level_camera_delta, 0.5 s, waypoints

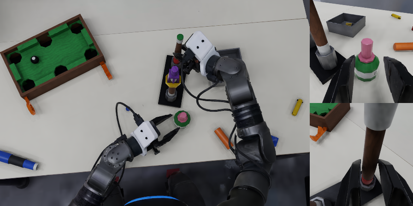R 64 834 367, -69 49 53, 61 0 79, 17. L 43 881 185, 82 20 54, 55 -1 -84, 36. Camera 946, 0 96 26, 100 0 0

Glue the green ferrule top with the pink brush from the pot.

R500512501500500500483 L500500500500500500501
